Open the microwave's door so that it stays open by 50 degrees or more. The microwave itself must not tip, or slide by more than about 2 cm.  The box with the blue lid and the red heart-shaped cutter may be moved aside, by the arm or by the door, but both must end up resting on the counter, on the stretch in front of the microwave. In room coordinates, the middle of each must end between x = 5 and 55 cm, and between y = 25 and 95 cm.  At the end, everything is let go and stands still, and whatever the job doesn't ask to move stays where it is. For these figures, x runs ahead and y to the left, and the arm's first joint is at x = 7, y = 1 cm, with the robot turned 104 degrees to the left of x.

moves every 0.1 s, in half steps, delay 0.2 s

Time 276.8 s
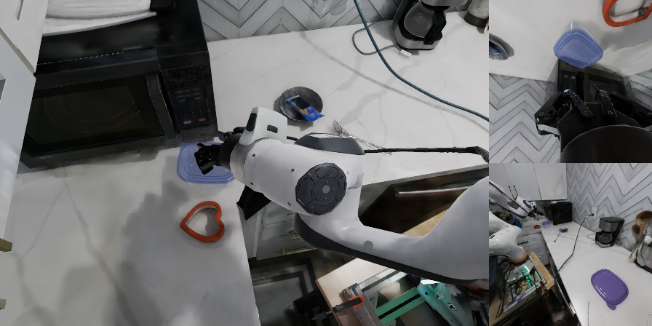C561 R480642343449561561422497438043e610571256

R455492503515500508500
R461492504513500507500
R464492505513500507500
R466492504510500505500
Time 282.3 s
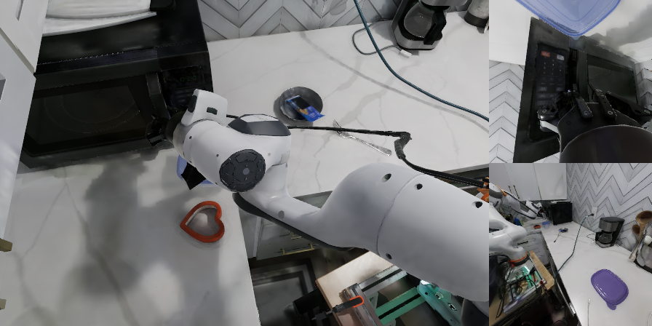C561 R453643362445549568422499437028e582586265

R503494495
R501494496
R501494496
R501494496
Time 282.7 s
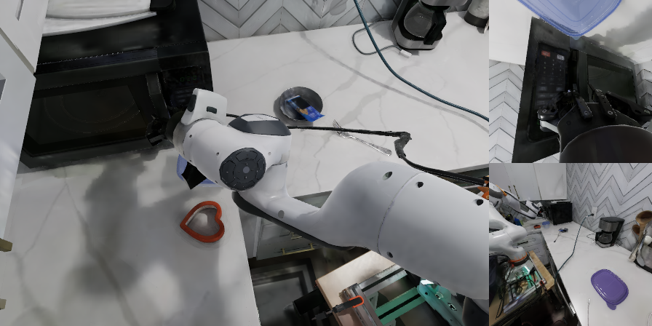C561 R453643362445549567422499437028e582586265

R501494496
R502494487
R504494478
R505494467
R506494458
R506494446
R505494436
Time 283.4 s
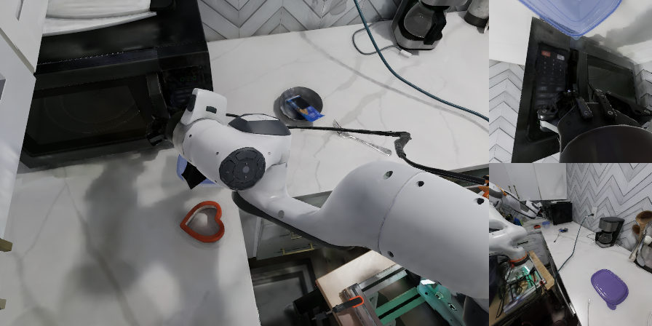C561 R453643362445550567422500437028e582585264

R504494419
R505494408
R500494399
R497494396
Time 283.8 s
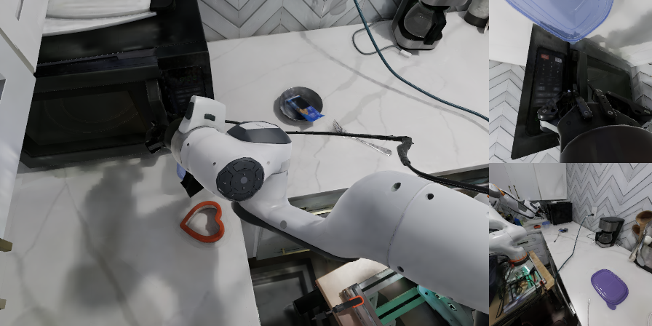C561 R453643356446551567422501437028e584585261

R498494419502500506490
R494494418502500508490
R490494421502502508490
R489494418502504508490
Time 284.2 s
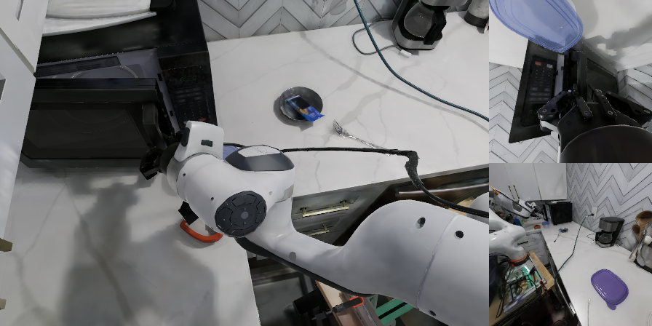C561 R452643340445553565424502435027e589584254

R484494413504506507490
R481494412504506507490
R480494414506508506490
R477494417506508506490
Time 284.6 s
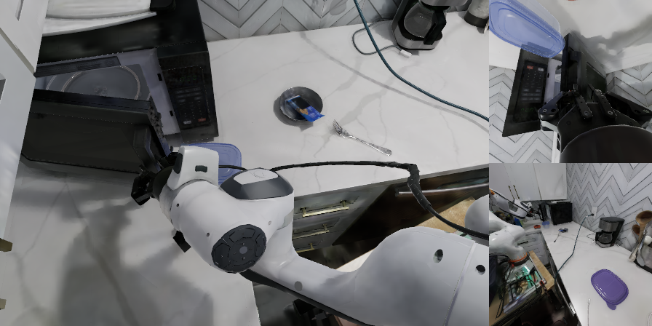C561 R450643328444553563426501433025e591585250

R473494420504510507490
R471494421504510507490
R466494418502510508490
R462494418502508508490
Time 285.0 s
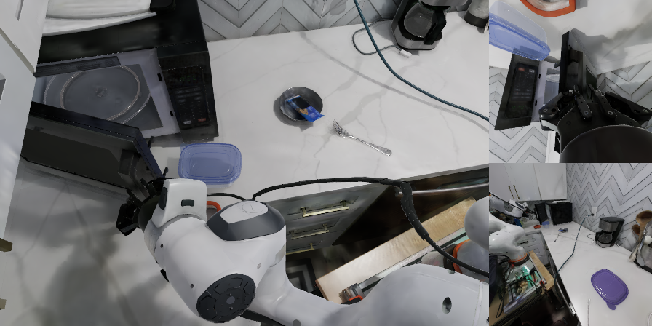C561 R446642314443553563427502432023e592588245

R460496416502508508490
R456496417502508508490
R449496417502510508490
R448496420502510506481
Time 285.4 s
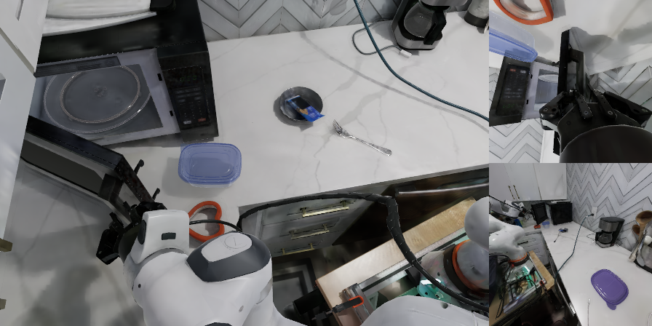C561 R439642300442552563427502431020e590593242

R442496420500510508481
R438496421500508508482
R437498425500508508490
R450498440502508508490
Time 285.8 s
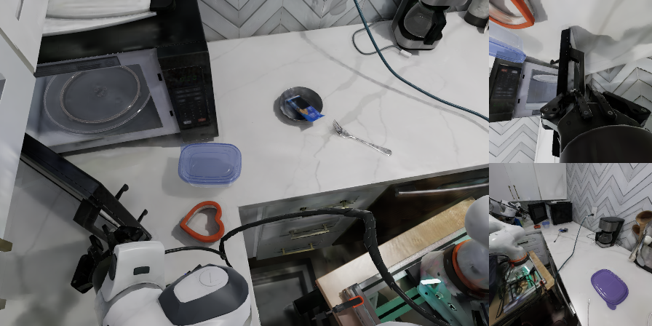C561 R431642289443552563427502432017e585598241

R452498448502508508490
R457498455502506508490
R458498459502506508490
R461498462502506508490
